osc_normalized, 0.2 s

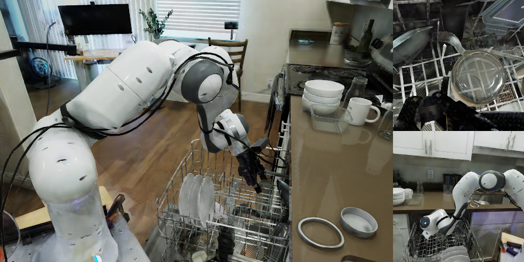R 649 -45 -188, 13 -66 -74, -90 -39 19, 89. Camera -30 -507 493, 52 71 -48, 81 -59 1

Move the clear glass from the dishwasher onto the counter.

[0.007, -0.022, -0.023, 0.002, 0.001, 0.005, -1.00]
